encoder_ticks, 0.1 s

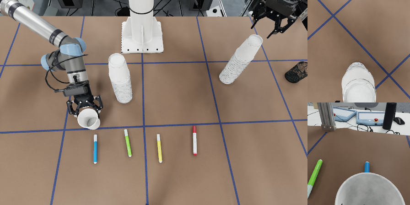R joints 30 -72 90 -42 66 57, 585 -257 95, 76 12 -64, 16 -99 0, 80. L joints -60 -79 -145 -77 -128 2, 323 482 340, 2 -3 -100, -72 -70 1, 71. Camera 840 -15 825, -41 7 -91, 6 100 5
2390,1224,3072,1572,2798,2691,80,1361,1150,399,1174,586,2067,71

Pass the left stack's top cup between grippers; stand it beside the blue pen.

2387,1225,3068,1573,2796,2690,80,1381,1166,413,1165,602,2066,72
